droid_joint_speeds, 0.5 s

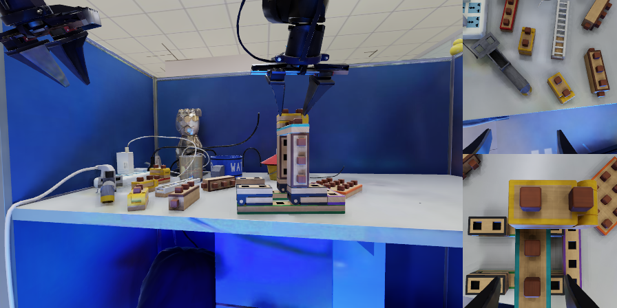R joints 31 92 85 -53 16 26, 368 -142 191, 51 1 -86, 0 -100 -1, 45. L joints -7 68 70 -52 7 7, 319 253 243, 61 -19 -77, -27 -96 2, 45. Camera -54 -23 124, 100 1 -4, 1 -100 -1

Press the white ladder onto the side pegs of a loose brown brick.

[-0.25, -0.42, -0.15, -0.07, -0.21, -0.29, 0.48, -0.16, 0.68, 0.48, -0.09, -0.07, -0.02, 0.42]
